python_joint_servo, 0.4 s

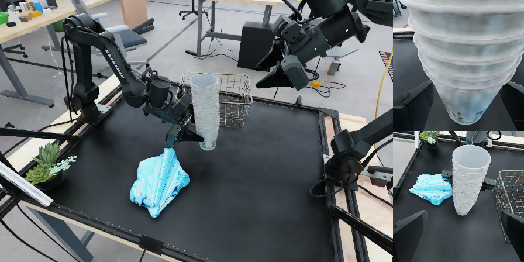R joints 9 62 80 -60 0 0, -43 -172 335, -11 74 -66, 99 15 1, 79. L joints -6 108 46 45 -4 -1, -43 -37 117, -4 -95 -30, -100 4 0, 65. Camera -550 -184 593, 70 24 -67, 32 -95 0
right.servo_j([0.162, 1.090, 1.403, -1.044, 0.002, -0.009])
right.gripper.move(0.079)
left.servo_j([-0.101, 1.891, 0.796, 0.791, -0.064, -0.018])
left.gripper.move(0.065)

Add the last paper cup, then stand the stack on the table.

right.servo_j([0.164, 1.090, 1.402, -1.044, 0.003, -0.008])
right.gripper.move(0.080)
left.servo_j([-0.108, 1.738, 0.533, 0.899, -0.170, -0.048])
left.gripper.move(0.061)
